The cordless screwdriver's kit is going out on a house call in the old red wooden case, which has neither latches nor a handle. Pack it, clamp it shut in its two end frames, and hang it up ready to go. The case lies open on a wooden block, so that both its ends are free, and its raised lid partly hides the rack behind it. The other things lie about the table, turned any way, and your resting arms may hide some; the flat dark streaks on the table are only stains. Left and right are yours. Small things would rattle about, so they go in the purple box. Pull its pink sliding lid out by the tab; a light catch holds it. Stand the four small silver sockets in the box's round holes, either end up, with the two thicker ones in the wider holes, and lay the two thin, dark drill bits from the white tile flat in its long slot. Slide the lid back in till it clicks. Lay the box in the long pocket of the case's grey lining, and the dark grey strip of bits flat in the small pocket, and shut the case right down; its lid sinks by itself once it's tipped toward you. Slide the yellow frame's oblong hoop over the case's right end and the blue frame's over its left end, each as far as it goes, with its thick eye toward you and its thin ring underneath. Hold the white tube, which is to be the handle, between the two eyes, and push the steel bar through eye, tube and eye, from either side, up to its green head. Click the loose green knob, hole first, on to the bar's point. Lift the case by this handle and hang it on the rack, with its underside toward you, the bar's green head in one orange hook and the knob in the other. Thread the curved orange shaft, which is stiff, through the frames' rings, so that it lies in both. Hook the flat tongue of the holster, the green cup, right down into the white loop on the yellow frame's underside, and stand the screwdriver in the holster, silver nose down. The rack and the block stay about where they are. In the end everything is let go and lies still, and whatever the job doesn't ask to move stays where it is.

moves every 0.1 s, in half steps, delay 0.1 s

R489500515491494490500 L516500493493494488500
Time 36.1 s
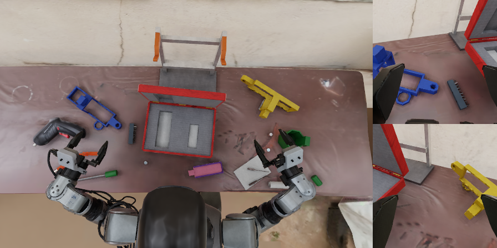C580 R565669271462528588592501539082e558677204 L429673268536526590593494464082e441683204

R478500531481488483500 L533500488487490479500
R472500542475484477500 L553514481481492475500
R468504542473482478500 L565530478477498477500
R478508531479488483500e542458528 L555532481479502485500e512500471
R480512529479490483500e538456528 L549542477482512493500e508496458
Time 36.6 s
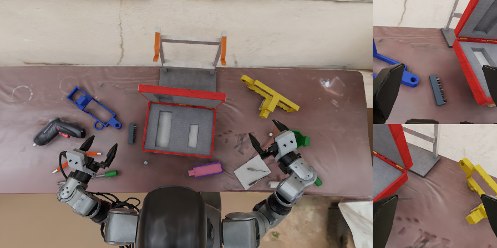C580 R561668278459546579587494549082e565671210 L438675265536531588593477470082e444684203

R474512530479486485500 L551552473484524495500
R476508529481486485500 L547548477488524497500
R474516532477486481500 L543544474488530503500
R472520536475484475500 L544546463490536507500
R468536534474482471500 L545544453490542509500
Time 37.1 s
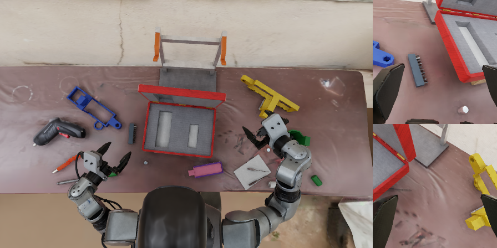C580 R555670285459563566580489560082e571662218 L448686259550540577586471459082e446683193

R470550530476480469500 L545538451494542508500e489468447
R469564516482480469500 L547528453498542508490e485464451
R472570508492478468500 L550520455502540506490
R478556503499482476500 L540510468504530504494
R480548493511478479500 L542510466504530504488
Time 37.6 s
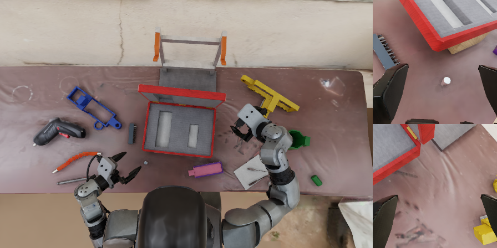C580 R547683288465580548565485574082e571658226 L457693249567547557573474436073e444676183

R481548481519476481500 L548514463506532506489e494472470
R483536481521480487500 L542512468506528504494e490470472
R479512477526474493493 L552512469510530501489
R480502467528468494493 L566512470512532499489
R485492475524474497500 L553514475510524501493
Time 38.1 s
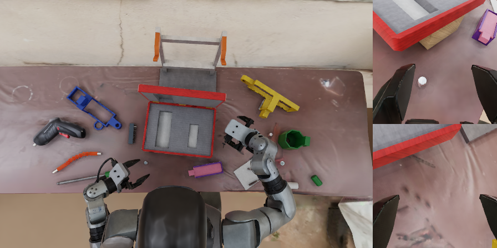C580 R543696280464581547550474583077e571663217 L467696242577546543557480420056e443673179

R483482479518472501495 L555516479512524501488
R484482469512470505500 L565520480514526499489e500498498
R486488467506472506500 L559520483512524499494e496498500
R484488467504472508500 L565520484512524497500
R484490465498470508500 L571522488516524497500
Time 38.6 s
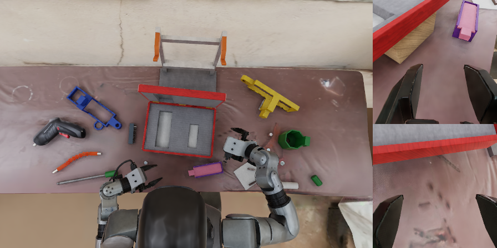C580 R539697271453577543532470590071e573662206 L479700239584543532541488409043e444673179

R488496465496472506500 L568522490516524497500
R486498461492470508500 L570524490516524495500
R485506451489466511500 L576526492518524495500
R485512441483462511500 L570522492516522495500
R485514443483464511500 L557518489512518495500
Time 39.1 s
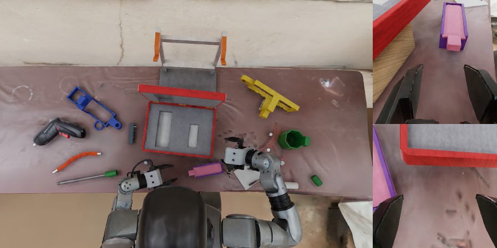C580 R536699260440577524511479597071e573661203 L494705238590538522524500403043e447677182

R490510461486474509500 L535508490506512496500
R492508466488480507500 L520502493502506496500
R492508468490482507500 L508498496
R492506470490482507500e508484508 L506496498
R495506476490484507500e511480511 L506496498
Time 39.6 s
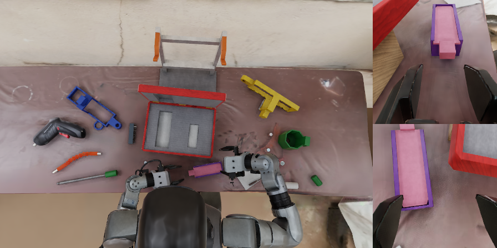C580 R533703250434575503493490599071e573660203 L499707237591537518518503402043e448679185

R495502486494490506500 L506496498
R493498490496494508500 L504496498
R496498492498494506500 L504496498
R497500490496494504500 L504496498
R495500490496494504500e507486510 L506496498
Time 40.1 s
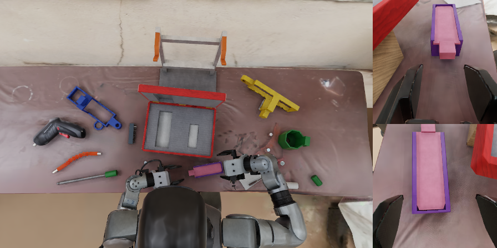C580 R532704246432573493485495599071e575658204 L499707237591537517518503402043e448679185

R496500492496494504500e509484512 L506496498
R496498494498494504500 L504496498
R496496500 L504496498
R498494504 L504494498
R500494508 L504494498
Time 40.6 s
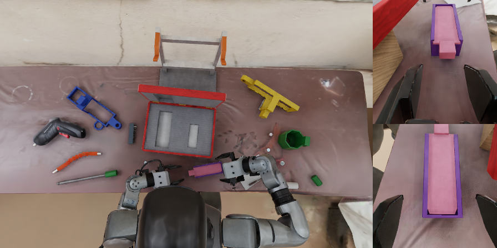C580 R532706243432572488480498598071e575657205 L499707237591537517518503402043e448679185

R500492508 L506494498
R500492508 L506494498
R500492508 L504494498
R500492508 L504494498
R500492508 L504494498
R500494508 L504494498
R500496506 L506494498
L504496498
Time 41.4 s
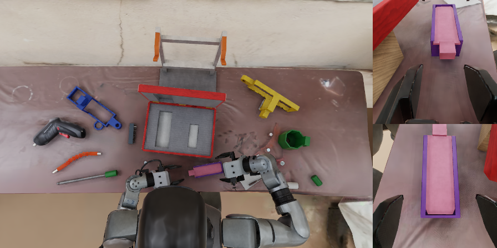C580 R531705244431571488481498598071e575657205 L499707237591536517518503402043e448679185

L504498498
L502498498
L502498498
L502498498
hold
L502498498
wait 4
R492510498 L514504499
R482518497 L526508499
R486518495 L522510499
R486520493 L520512501
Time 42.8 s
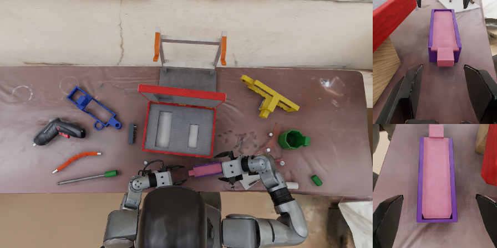C580 R530706244430571489481496598071e575658206 L502707237592535518518503402043e450680185

R486520495 L518514501
R484520495 L520514501
R490516495 L514512499
R490514495 L512508501
R490514495 L512508501
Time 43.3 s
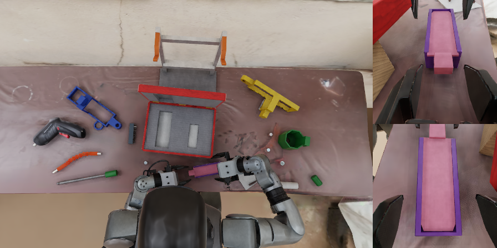C580 R527709244430571489481497598071e574660206 L506709237592535517518503402043e452681185

R488514495 L514510501
R488514495 L514510499
R490512495 L512510499
R494510494 L508506502
R496506496 L504506502
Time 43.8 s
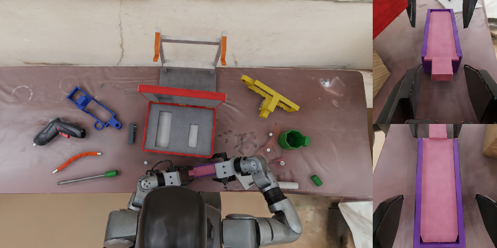C580 R525711243431571489481497598071e573661206 L508710237592535517518503402043e453681186

R496504496 L502504502
R498504496 L502504500
R498504496
R498504496
R498504496
R498504496
R498504496
hold
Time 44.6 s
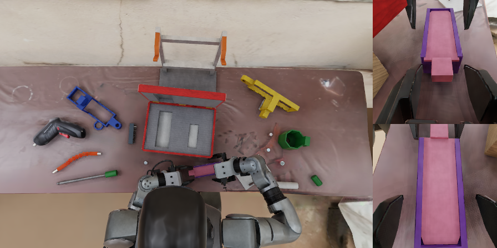C580 R525711243431571489481497598071e573662206 L509710237592536517517503402043e453681186

hold
hold
hold
R498500500500500500460 L500500500500500500460
R500500500500500500460 L500500500500500500460
R500500500500500500460 L500500500500500500472
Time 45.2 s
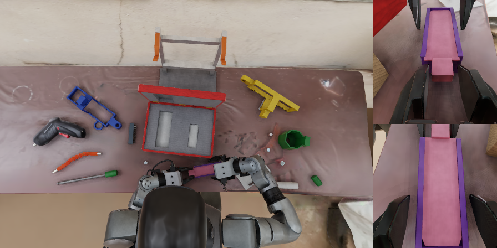C580 R525711243431572489481497598051e573662206 L509710237592536517517503402024e453681186

R500498500500500500460 L500500500500500500481
R500500502500500500460 L500500500500500500481
R500500500500500500460 L500500500500500500481
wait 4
L490500499
L480500497
L468498496
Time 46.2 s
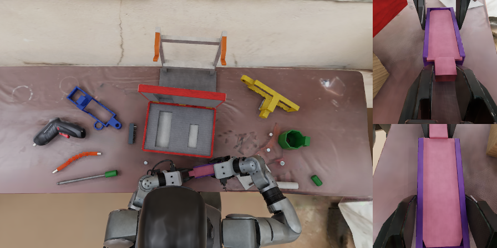C580 R525711243431572489481497598044e573662206 L508710237592536517517503402020e453681186

L459500492
L441500491
L429500488
L419500487
L415500489
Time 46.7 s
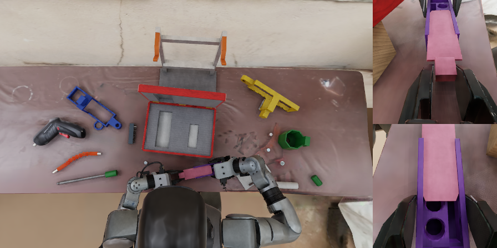C580 R525712243431571489481497598044e573662206 L498710235592535517517503401020e447678184

L413500489
L411500489
L411496487
L411492487
L420472495
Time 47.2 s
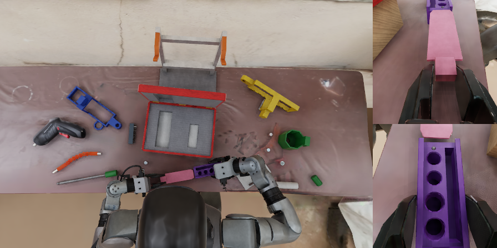C580 R525712243431571488480497598044e573662206 L480711231592536516516502401020e439673183

L424458498
L427442512504492498490e450450499
L427432524506488496490e448446505
L432432546504482492490
L437432564504476492490
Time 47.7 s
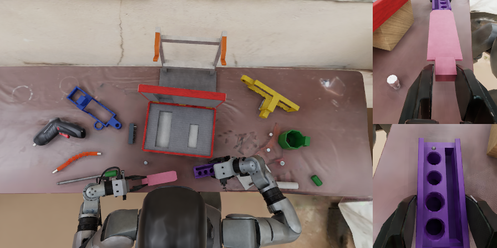C580 R525712243431571488480497598044e573662206 L465701232592535518518501402020e430665184

L444442569500474494490
L450448569498472498490
L461460556500476500490e475470517
L463470550502478504490e479474515
L462480544502480504490
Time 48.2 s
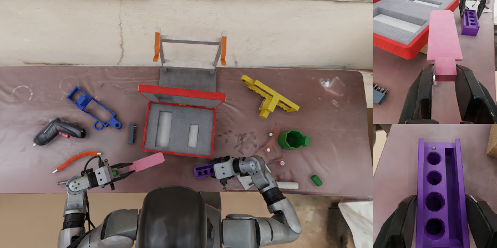C580 R525712243431571488480497598044e573662206 L456692243589532532534499406020e425660187

L462484542504480504490
L466486538504482506490
L472488530504486506490
L475490525504490504490
L475490523504492504490
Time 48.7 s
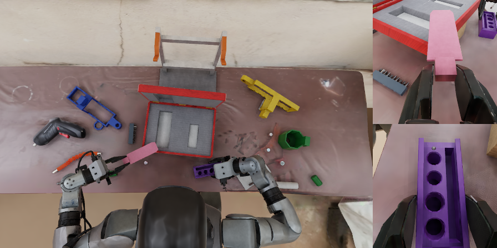C580 R525712243431571488480497598044e573662206 L452690249585533541544499410020e423658189

L477490521504490504490
L477492519504490506490
L477490521504492506490
L477492521504492506490
L481492517504494504490
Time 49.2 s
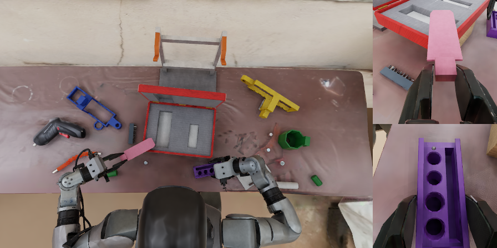C580 R525712243431571488481497598044e573662206 L449690252583534544547500412020e423658190

L485490513504494502490
L489490511504496502490
L488490509504496504490
L488490509504498504490
L488490509504498504490
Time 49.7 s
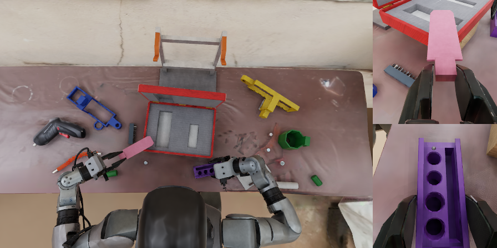C580 R525712243431571488481497598044e573662206 L448690253582534546549500413020e423659190

L490490509
L490490509504498504490
L490490509504498504490
L490490509506498502490
L490490509504498502490
L488490509504498504490
L488490507504498504490
L488490507504498504490
L490490507504498504490
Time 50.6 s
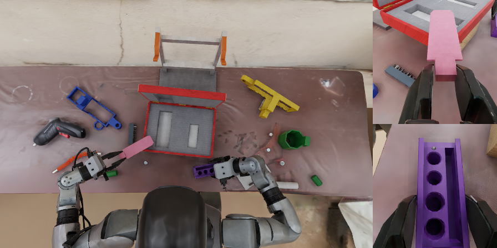C580 R525712243431572488481497598044e573662206 L448690253582534546549500413020e423659190

L490490509504498504490
L490490509
L490490507
L490490507
L490490507
L488490507
L488492507
L492494506
L492494506
L492494506
L494494504
R500500500500500500522 L492494506
R500500500500500500522 L494494506
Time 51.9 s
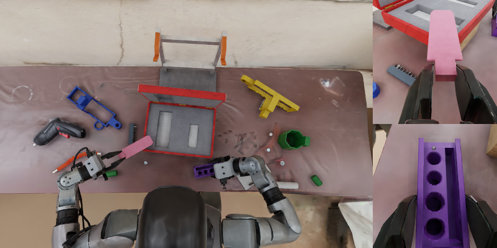C580 R525712243431572489481497598045e573662206 L448690254581535546549501413020e422658190

R500500500500500500519 L494494504
L494494506
L494494504
L494494504
L494494504
L494494504
L494494504
R514482503 L494494504
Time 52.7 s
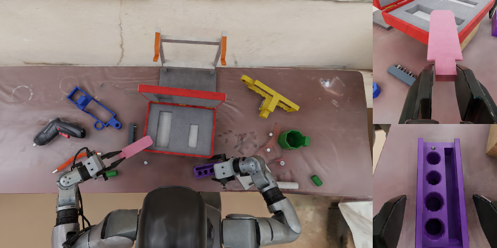C580 R525711243431572489481497598065e573661206 L448690254581535547549501413020e422658190

R528464504 L496496504
R537446508 L496498502
R531436508498500504500
R499418514497502512500
R465404514495504518500
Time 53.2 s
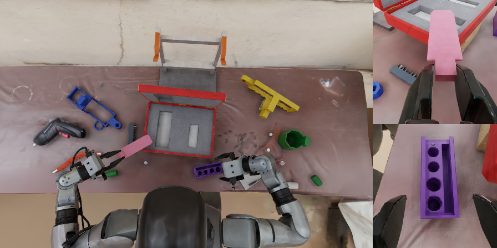C580 R531703244431572488481498598065e576655206 L447689254581535547550502413020e422658190

R441394515491506523500e511462523
R435388514489506523500e510462531
R433386514487508523500
R433386514485508523500
R437388514481508523500
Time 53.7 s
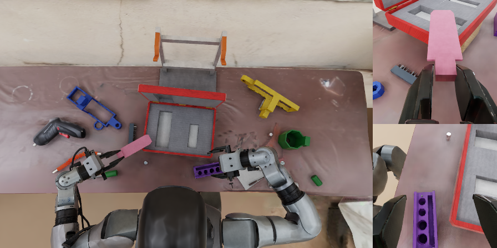C580 R519679248421560487485501599065e578648213 L447689254581535547550502413020e422658190

R439390513477508521500
R441392517473508522500
R441396517469508520500
R443402523463512520492
R446406529459512518492
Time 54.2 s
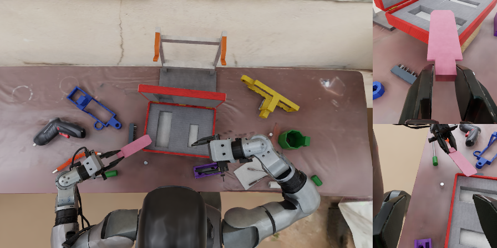C580 R504653252412544484487510599064e575643228 L447689254581535547550502413020e422658190

R452428533455512517486
R458448534453514513490
R467496524456516504486
R473528512462516498491e479530519
R476556493477516491486e490544505
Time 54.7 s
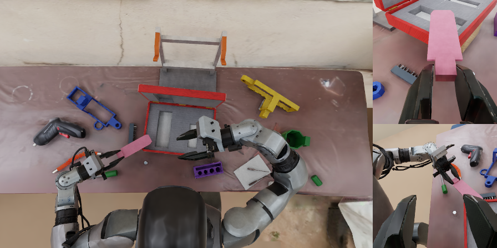C580 R494643257407530481494538592043e568641240 L447689254581535547550502413020e422658190

R475564481491516488490
R477560477503516488495
R473558476509514487500
R469562476511514487500
R467568476511514485500
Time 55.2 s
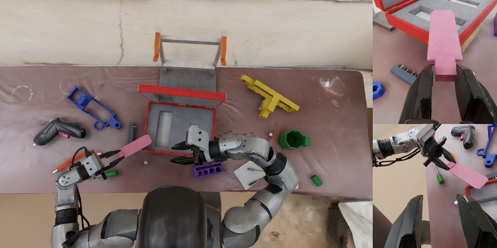C580 R489658253408539491509543590032e567649239 L447689254581535547550502413020e422658190

R477542485507510490500
R477544487509510489500
R473556489513514485500
R465570486515516483500
R478548495513512487500
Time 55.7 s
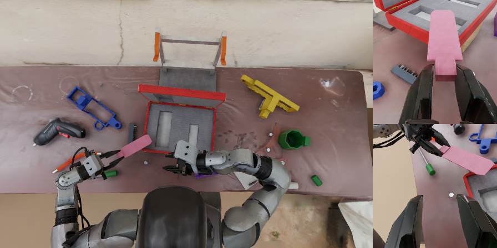C580 R484670248413549501521536591032e564656239 L447689254581535547550502413019e422658190

R480552495513512487500
R476560497515514483500
R467570492517514481500
R468576494519516479500
R470578496521516479500
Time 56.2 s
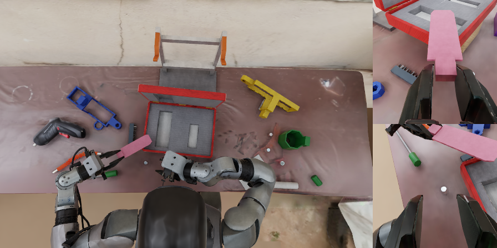C580 R478683246420558514533524591032e556664239 L447689254581535547550502413019e422658190

R474574497521516479500
R478564501519512481500
R482554501517510483500
R484544501515508487500
R486534499513506489500
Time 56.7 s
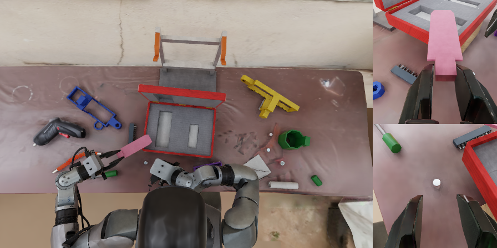C580 R473698245430566528544509589032e547673237 L447689254581535547550502413019e422658190

R488524499512504491500
R492512500508502496500
R494504498
R496500498
R494498498
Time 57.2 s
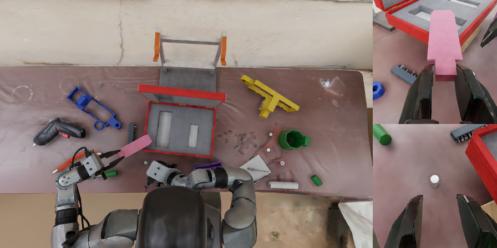C580 R472702245435568533547502588032e544675235 L447689254581535547550502413019e422658190

R494496498
R494496498
R494496496
R494496496
R494496498
R494494498
R494494498
R494494498
R494494496
R494494498
R494496498
R496496498
R496496498
R496496498
R496496498
R494496498
R496496498
R496498498
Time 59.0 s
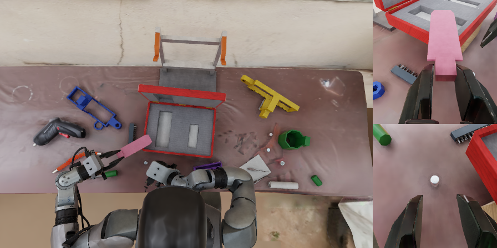C580 R472702245435568534547501588032e543675235 L447689254581535547550502413019e422658190

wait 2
R494502500
R492506502
R490512503502500500500
R490514503
R488514503502502498500
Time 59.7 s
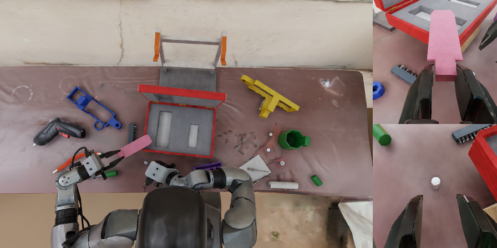C580 R471703245435568534547501588032e542675235 L447689254581535547550502413019e422658190

R490514503
R488512503502502498500
R490514505
R492510502
R492510502
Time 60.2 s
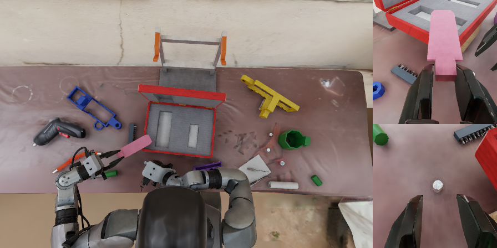C580 R468706246436568536548499588032e540676235 L447689254581535547550502413019e422658190

R490510503502500500500
R488512503
R488512505
R488512505502502498500
R488512505
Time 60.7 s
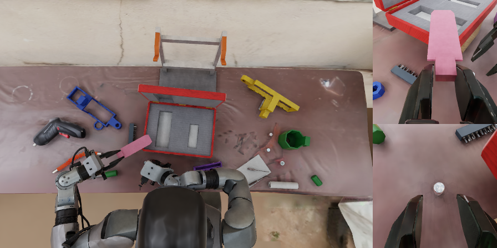C580 R467708246437568536548498588032e539676234 L447689254581535547550502413019e422658190

R490512505
R490510507
R488510507
R486508507
R486510509
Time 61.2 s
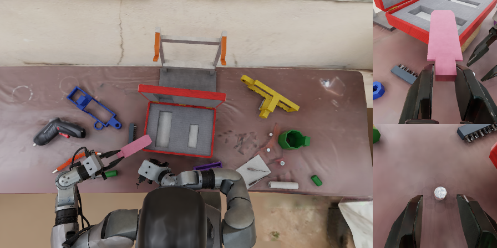C580 R465711247438569537549497587032e536677234 L447689254581535547550502413019e422658190

R486510507
R488508507
R492504504
R496500502
R496498500
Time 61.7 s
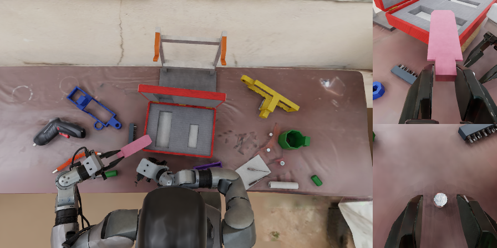C580 R463713249438569537549497587032e535677234 L447689254581535547550502413019e422658190

R496496500
R496496500
R498496500
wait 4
R498498500500500500468
R498500500500500500468
R498500500500500500481
R498500500500500500489
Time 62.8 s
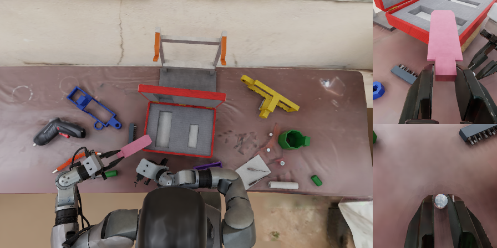C580 R463713248437569537548497588012e535677234 L447689254581535547550502413019e422658190

R498500500500500500489
R498500500500500500489
hold
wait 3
R500480500500498500490
R500458500500496500490
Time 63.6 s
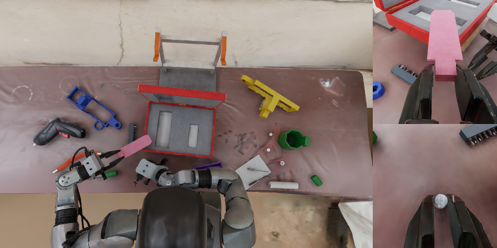C580 R462713249438569537548496588012e534676235 L447689254581535547550502413019e422658190

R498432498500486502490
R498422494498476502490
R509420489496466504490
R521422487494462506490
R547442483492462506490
